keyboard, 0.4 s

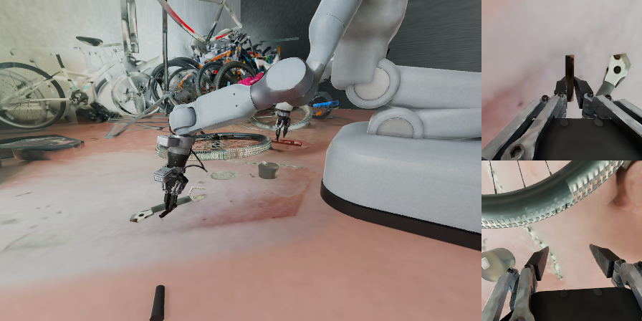R 230 320 1272, -10 99 5, 66 3 76, 69. L -239 405 651, -20 95 -25, -92 -9 39, 13. Camera 457, 0 34 94, 100 0 0

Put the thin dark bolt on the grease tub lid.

L> d71 r30 w72 e23 x13
